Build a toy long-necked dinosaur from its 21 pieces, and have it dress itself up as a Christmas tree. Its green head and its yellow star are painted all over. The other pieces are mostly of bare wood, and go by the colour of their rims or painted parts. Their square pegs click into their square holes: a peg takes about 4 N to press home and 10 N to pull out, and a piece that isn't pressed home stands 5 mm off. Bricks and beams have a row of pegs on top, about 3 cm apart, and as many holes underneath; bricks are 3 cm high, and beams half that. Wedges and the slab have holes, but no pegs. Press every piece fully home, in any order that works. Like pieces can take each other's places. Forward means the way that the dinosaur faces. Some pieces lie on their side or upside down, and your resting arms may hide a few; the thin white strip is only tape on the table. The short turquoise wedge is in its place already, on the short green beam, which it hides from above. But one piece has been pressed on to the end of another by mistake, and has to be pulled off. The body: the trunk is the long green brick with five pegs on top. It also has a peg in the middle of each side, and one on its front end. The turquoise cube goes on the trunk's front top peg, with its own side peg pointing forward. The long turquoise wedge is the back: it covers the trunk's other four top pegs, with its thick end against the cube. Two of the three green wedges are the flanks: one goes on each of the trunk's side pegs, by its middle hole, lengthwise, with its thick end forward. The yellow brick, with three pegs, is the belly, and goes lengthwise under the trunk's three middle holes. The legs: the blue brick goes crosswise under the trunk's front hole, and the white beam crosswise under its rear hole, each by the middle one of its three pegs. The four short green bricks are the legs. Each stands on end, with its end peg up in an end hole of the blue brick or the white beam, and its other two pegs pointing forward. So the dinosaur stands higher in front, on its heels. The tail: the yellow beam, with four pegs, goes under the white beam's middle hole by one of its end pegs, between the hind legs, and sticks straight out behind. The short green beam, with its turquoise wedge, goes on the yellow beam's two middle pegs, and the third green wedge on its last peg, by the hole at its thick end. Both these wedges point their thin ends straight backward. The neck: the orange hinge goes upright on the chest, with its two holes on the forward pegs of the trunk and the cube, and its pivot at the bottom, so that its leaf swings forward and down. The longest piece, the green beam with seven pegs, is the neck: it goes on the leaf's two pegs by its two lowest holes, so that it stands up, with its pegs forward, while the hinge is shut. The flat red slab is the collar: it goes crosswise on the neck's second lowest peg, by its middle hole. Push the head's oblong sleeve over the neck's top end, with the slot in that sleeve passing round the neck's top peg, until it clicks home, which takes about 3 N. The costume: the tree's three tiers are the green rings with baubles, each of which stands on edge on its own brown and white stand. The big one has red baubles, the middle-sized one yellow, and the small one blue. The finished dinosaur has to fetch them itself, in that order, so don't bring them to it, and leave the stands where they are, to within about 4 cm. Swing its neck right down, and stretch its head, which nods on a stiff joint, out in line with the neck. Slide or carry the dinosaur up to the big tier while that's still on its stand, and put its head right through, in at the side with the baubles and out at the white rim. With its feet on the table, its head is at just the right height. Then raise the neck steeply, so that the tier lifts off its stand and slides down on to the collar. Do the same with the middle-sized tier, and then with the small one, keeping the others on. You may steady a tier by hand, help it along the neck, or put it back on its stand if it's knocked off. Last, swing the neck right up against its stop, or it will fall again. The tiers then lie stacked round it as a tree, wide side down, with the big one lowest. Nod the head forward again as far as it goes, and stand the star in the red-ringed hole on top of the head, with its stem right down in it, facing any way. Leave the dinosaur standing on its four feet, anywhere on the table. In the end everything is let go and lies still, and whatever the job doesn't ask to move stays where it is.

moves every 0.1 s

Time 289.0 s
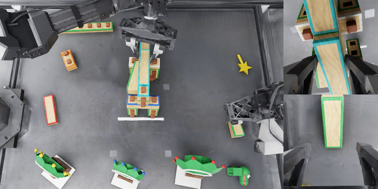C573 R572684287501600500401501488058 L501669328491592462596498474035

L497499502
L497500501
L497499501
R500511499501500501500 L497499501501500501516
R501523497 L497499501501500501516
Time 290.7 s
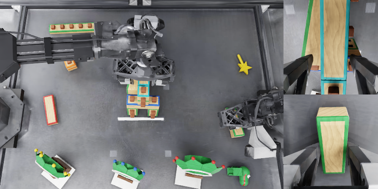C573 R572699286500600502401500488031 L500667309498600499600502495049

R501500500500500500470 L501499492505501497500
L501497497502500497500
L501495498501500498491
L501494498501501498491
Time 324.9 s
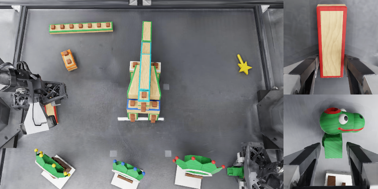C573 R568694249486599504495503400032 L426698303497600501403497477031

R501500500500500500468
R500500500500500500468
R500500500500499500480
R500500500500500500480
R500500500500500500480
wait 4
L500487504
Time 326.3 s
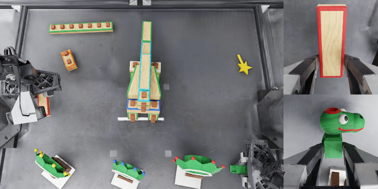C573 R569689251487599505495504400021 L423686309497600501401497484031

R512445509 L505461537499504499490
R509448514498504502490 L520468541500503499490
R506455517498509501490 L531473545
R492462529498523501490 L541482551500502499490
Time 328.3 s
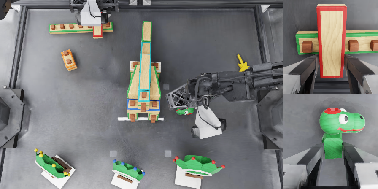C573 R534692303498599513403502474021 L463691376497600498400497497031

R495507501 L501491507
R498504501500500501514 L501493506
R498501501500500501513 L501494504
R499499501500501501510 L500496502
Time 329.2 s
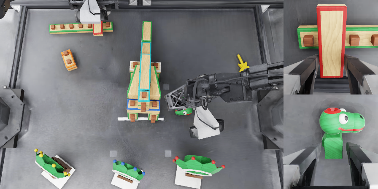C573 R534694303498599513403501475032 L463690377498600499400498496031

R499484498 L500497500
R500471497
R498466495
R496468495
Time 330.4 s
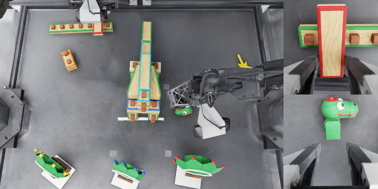C573 R534683302497599513403501475032 L463689377499600500400499496031

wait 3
L499503501501501500490
L498506502502500500490
L497507502503500500490
L498506501
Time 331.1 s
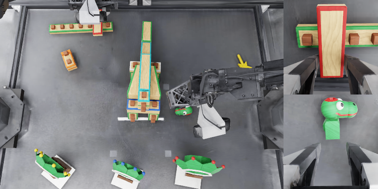C573 R534683301497599513403501475032 L463691378499600502400499497031

L499503500
hold
L499502499
hold
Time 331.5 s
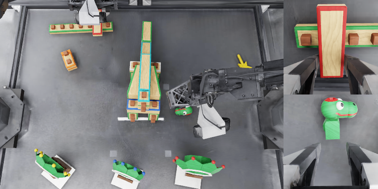C573 R534683301497599513403501475032 L462691378499600502400499497031

hold
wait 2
L502498500
L503496500
L503497501
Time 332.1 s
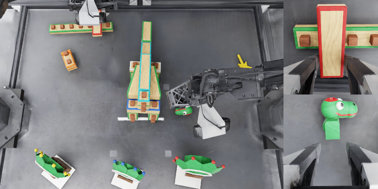C573 R534683301497599513403501475032 L462691378498600502400498496031

L503499501
L503500502
L503501502
L503501502
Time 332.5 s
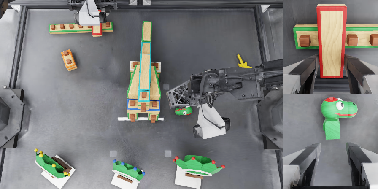C573 R534683301497599513403501475032 L462691378498600502400499496031

L502500501
L502500501
L502500501
L502501501
L502500501
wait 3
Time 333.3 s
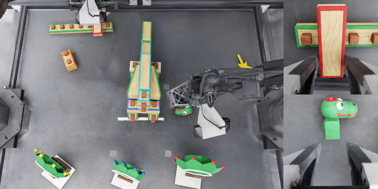C573 R534683301497599513403501475032 L463691378499600502400499496031

hold
L500502499
L501502499
L501502499
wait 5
L499501500
L499502500
L499503500
L499503500
L499504500
L499504500
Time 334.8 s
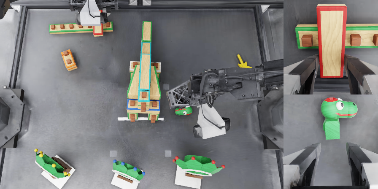C573 R534683301497599513403501475032 L463692378499600502400499496031

L499503500
L499504500
L499504500
L498503500
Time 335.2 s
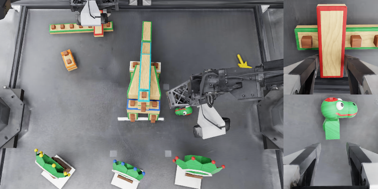C573 R534683301497599513403501475032 L463693378499600502400499496031

L499502499
L498502499
L498502499
L498502499
L498502498
L498501499
L498501499
L498501499
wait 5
L499503499
L498506499
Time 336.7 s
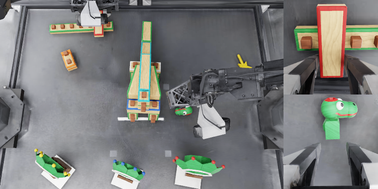C573 R534683301497599513403501475032 L463693378499600503400499496031

L498506499
L497507499499501501490
L497508498
L498508499499500502490
L498508499497501502490
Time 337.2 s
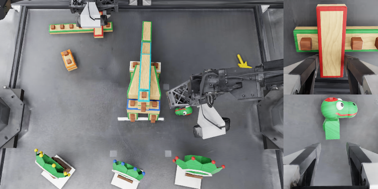C573 R534683301497599513403501475032 L463694378499600503400499496031

L498508499495501501490
L498508499497500499490
L498508499501500497490
L498507499503500500490
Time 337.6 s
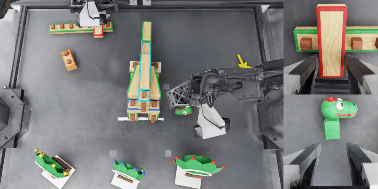C573 R534683301497599513403501475032 L463694378501600502400501496031

L498507498504500504490
L498507499500500506490
L497507499497500507490
L497508499495501503490
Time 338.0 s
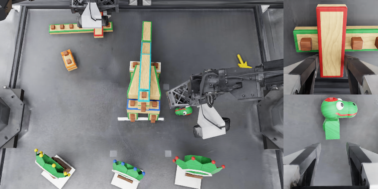C573 R534683301497599513403501475032 L463694378497600503400497496031

L497508499495501499490
L497508499497501499490
L497508499500500501490
L498507499
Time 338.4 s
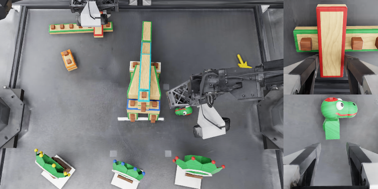C573 R534683301497599513403501475032 L463694378499600502400499496031

L497507499
L498507499
L497507499
L497507499
L497507499
L498507499
L497507499
L497507499
R498485500500500500525 L499504500500500500490
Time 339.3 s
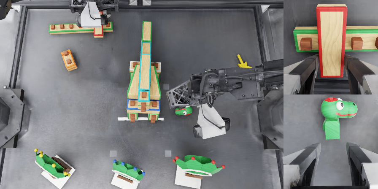C573 R534682301497599513403501475037 L463694378499600502400499496031

R495470501500500500525 L499500501
R493448501500500501515 L499501500500500500514
R494434501 L499502500500501500511
R498430501499503501500 L499502500500501500509
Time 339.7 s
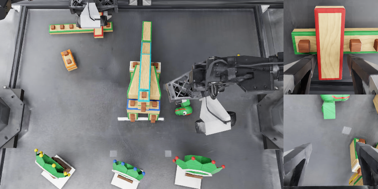C573 R532665302497599513403501475056 L462695377499600502400499496041

R501432499499506501500
R497447499496522502500 L501485501
R492462499494537503500 L501470501501500499500
R485478501492548503500 L498461495501490499516
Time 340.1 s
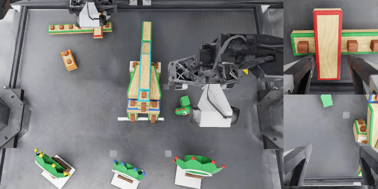C573 R530647301498600509400497507056 L461692376497600500400497494045

R482490503491552502500 L498454490502481497516
R479497504491554500500 L492460479502466497509
R479499504491554499500 L487468468501457497500
R479500504492554498500 L491478470500452498500
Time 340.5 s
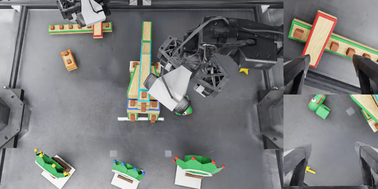C573 R524645302501600500427501569056 L457681369498600500413498450056

R479500504492554498500 L498484476500451498500
R479501504492553497500 L512494492500450498500
R479500505492554496500 L525499504500449498500
R479500506492553495500 L534506514499453499500
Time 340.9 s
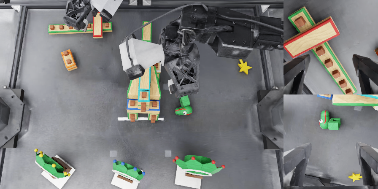C573 R517646303502599490488510599056 L460680366498600499462498407056

R480500506493553495500 L539511520499457499500
R480500507493553493500 L533511517500468499500
R480501507492553492500 L527507514501477499500
R481501507492553491500 L517502508501488499500
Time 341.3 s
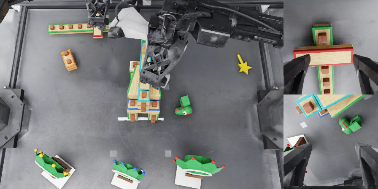C573 R511646305502598480555516582056 L468685371497600497501497400056

R481501508493553490500 L511498505501495498500
R482502508493552489500 L507495503
R482502508492552488500 L506495504
R483507508493547488500 L506496504
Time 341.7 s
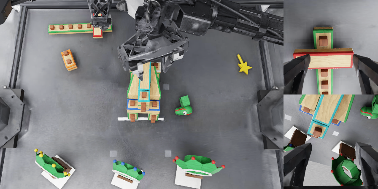C573 R505647307500596471595508529056 L469685371498600496504497400056

R485512508493542488500 L506496504
R490517506496528493500 L505496503
R494520504498516497500 L503497501
R497515503499507499500 L502499500
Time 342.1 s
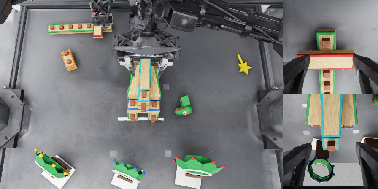C573 R502653309498594467600501497056 L470684372499600498504498400056

R500509501499503499500
R501504502
R501502502
R501502502
R501502502
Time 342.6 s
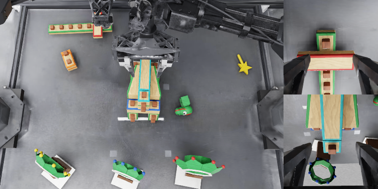C573 R502654309498594466600501496056 L471684372499600498504498400056

R501501501
hold
hold
hold
hold
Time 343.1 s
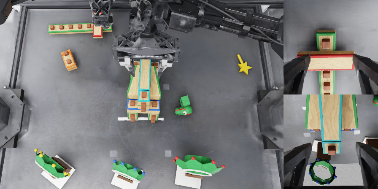C573 R502654309498594466600500495056 L471684372499600498504498400056

R498509497500500500491 L500508503501500500490
R497517494501501500491 L501516506502500500490
R497521492501501500494 L500521506502500501494
R498520490 L498523504
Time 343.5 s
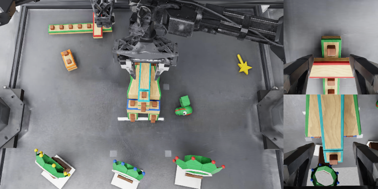C573 R501659309497594467600500493048 L472688374500600500504500400047

R498519489 L497524501
R498519489 L496524498
R498518489 L495523498
R499517489 L496523497
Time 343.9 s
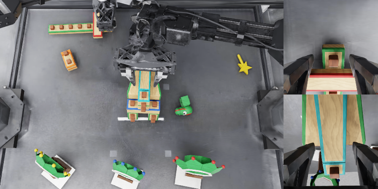C573 R501666306497594467600500492048 L472695374500600501504501400047

R499510491 L496516497
R500504493 L495510498
R500501495500498500492 L495506498500500501493
R500500495500498500492 L494505497499500501493
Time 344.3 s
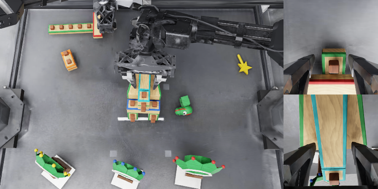C573 R501668306498594467600500492043 L472697374500600501504501400043

R499500495500498500495 L495504497
R499500496 L496503497
R499500496 L496502498
R499499497 L497501499
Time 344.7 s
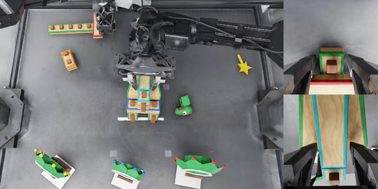C573 R501668305498594467600500493041 L471698374499600500504500400041

R499498499500499501460 L498500501500500500460
R499499500500499501460 L499500501500500500460
R499498501500500501470 L500499501500500500470
R500499501500500501470 L500499501501500500470
R500499501500500500470 L500499501501500500470
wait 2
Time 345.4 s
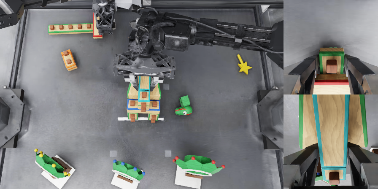C573 R501668304498594467600500494031 L471698373499600500504500400031

hold
hold
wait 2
R499489501 L500486500
R499480500 L501472500
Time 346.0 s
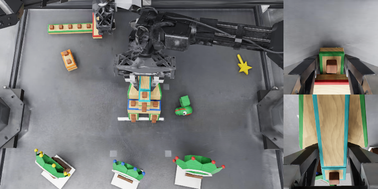C573 R501667304499594467600499495031 L471697373498600500503500400031

R498474501 L501460499500498499490
R498473502 L502453500501495498490
R498479502 L497457494501483498490
R498485501 L492464488501473498490
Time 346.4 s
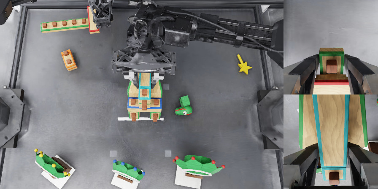C573 R501663304501594466600498495031 L469685372498600500518500402031

R504489512501508503490 L483470479500462498490
R511490522501515503490 L478474471499455499490
R521489538501525502490 L476479467499452499490
R528487550502531502490 L475483465500452499490
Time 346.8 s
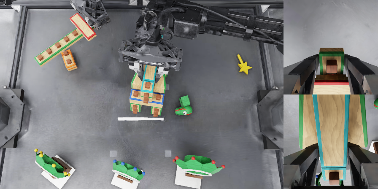C573 R506663311495594467597497476031 L460677363498600500569501428031

R532488556502534502490 L473492465500452499490
R533489557502535503490 L472498465499451500490
R534491555501535502490 L471507464499451500490
R534491554501534502490 L470513463499451500490
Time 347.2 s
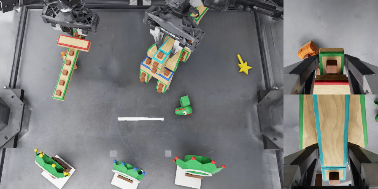C573 R517662331482594473579498439031 L449676351499600500599501485031

R530494547501530502490 L471516466499456500490
R526496540501525502490 L473515469499461500490
R517501526501517502490 L479513476499471500490
R510504514501511502490 L484511481498480501490
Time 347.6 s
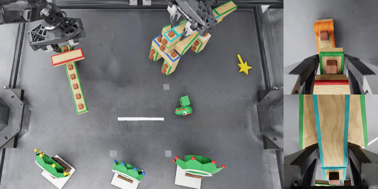C573 R526664344475594479560498420031 L440680342500600500595500531031

R505502505501505501490 L492508489498490501490
R503497502501503501490 L497506494498496501490
R502500501 L500504497
R501505501 L500504497
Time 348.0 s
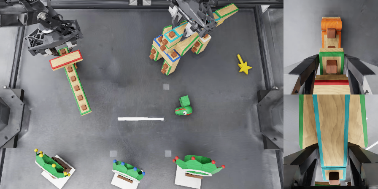C573 R526666344474594480558499418031 L439681341500600500593500537031

R502508501 L499504497
R501511501 L500503497
R501508501 L500503497
R502504501 L500503498
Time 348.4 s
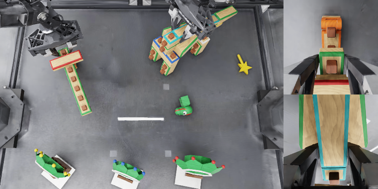C573 R526668344473594481557500418031 L439681340500600499593501537031

R502503500 L499503499
R502503500 L499502500
R502502501 L499501500
R502502501
R502502501
R501502500
R501502500
R501502500
R501501500
R502501500 L498504506
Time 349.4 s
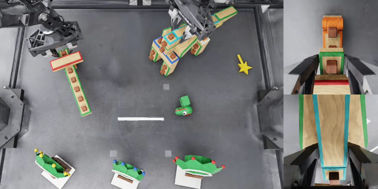C573 R526668344472594481557500418031 L439682340499600498593502537031

R502501501 L496507510
R502501500 L495508512
L495506512501500499490
R502501500 L496505510
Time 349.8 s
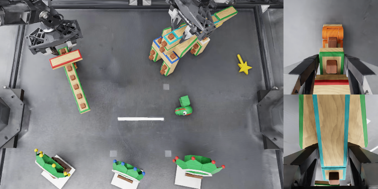C573 R526668344472594481557500418031 L437684343499600498593502537031

L497506507
L498507506
L497507505
L497507505
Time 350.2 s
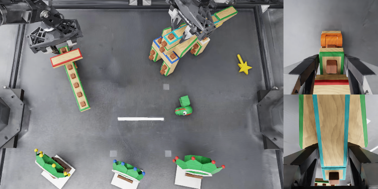C573 R526668344472594481557500418031 L437687345499600499593501537031

L497505503
L498503501
L498501500
L498501501
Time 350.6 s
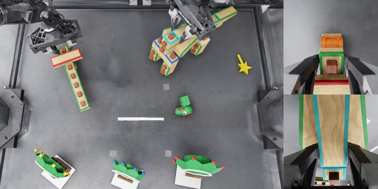C573 R526668344472594481557500418031 L437688345499600499593501537031

hold
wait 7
L500500500
L500501500
L500502500
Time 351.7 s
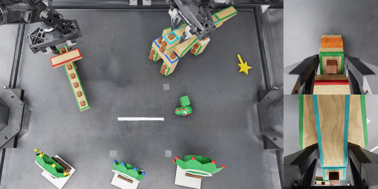C573 R526668344472594481557500418031 L436688346499600499593501537031

hold
L500502500
L501503500
L500503500
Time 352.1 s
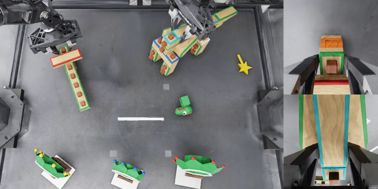C573 R526668344472594481557500418031 L436689346499600499593501537031

L501503500
L500502500
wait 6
L500502500
L499505499
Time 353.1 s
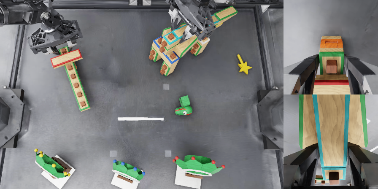C573 R526668344472594481557500418031 L436689346499600499593501537031

L497507498500501501490
L497509498
L496509498
L496510498499501502490
